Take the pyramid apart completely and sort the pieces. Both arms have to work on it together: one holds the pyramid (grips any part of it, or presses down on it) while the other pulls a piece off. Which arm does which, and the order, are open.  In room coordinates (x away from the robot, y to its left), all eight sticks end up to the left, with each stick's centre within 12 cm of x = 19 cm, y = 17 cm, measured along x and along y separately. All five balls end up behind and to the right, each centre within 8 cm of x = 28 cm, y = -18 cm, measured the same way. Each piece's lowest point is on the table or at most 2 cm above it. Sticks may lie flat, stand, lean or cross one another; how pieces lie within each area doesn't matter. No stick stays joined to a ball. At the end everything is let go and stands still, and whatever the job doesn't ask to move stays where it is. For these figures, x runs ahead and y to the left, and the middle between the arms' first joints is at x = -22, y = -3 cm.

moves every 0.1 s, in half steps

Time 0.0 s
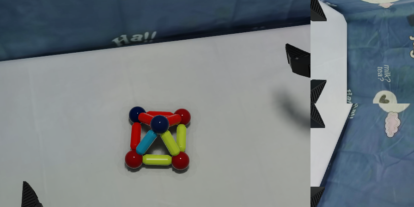C566 R565657354456558569584499554108e595651235 L435663290488528595599499512108e456635145

L513502508500504500500e497506506
L544508526498518500500e492520523
L586516550494534501500e484540546
L618518564491546502500e473554568
L640516568489554502500e468560588
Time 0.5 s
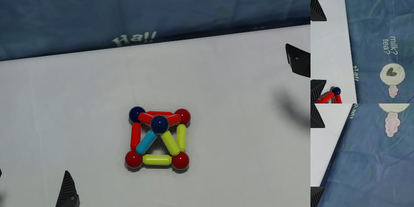C566 R565657354456558569584499554108e595651235 L451667298509533594600500490108e453641152

L641514560485558505500e463560605
L634512547482560507500e456554616
L612506535482556511500e456542620
L585506522479548513500e456528618
L561498513481538513500e460516609
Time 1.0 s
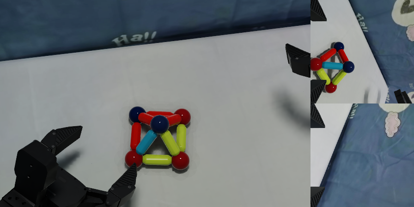C566 R565657354456558569584499554108e595651235 L483672307551554568580500440108e442653182

L537496507484530511500e465506591
L521492506488522508500e473500572
L509494506493510507500e484498544
L504498503e494500519
hold
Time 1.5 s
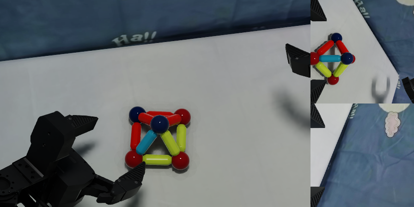C566 R565657354456558569584499554108e595651235 L487671308555562556572498431108e437653195

hold
hold
hold
R477500482500498502460 L500498500500502500460
R454502461499494506460 L500498500500502500460
R443504455497492506460 L500500502500500500460
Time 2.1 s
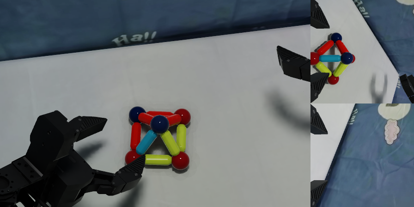C566 R559657349454557568583501556081e593651232 L487671308555562556572499430080e437653195

R445508453497494506460 L500500500500500500460
R444510453499494506460 L500500500500500500460
R445512455497494506468e497500461 L500500500500500498468
R445514455497494506480e501498462 L500500500500500498481
R447514454497492506492 L500502500500500500493
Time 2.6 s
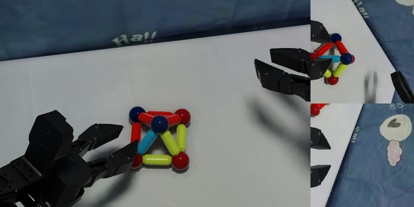C566 R546660339448556564580506560032e591652223 L487671308556561556572499430031e437653195

R447516454497492506500
R447516454499494506500
R444518451499494508500
R445520453497494508500e511490461
R447520454497494506500e522488467
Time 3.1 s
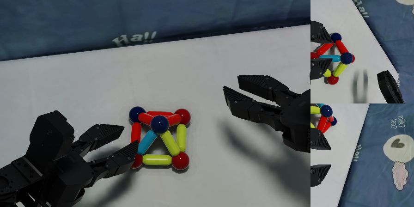C566 R532664328441553561576512563031e589650212 L487671308556561556571499430031e437653195

R450520452497492504500
R448520452497492506500
R447518454497492506500
R447520454495494505500e524486478
R451518458497494506500e531486485
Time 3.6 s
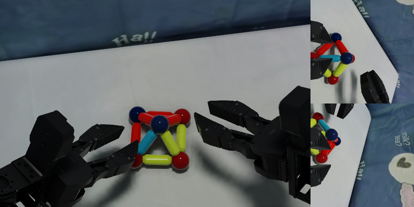C566 R519667317435551557572516567031e592647205 L487671308556561556571499430031e437653195

R473516471498494502500
R476516475
R474512477498498502500
R472510475497496504500e534490502
R481510482e541490510
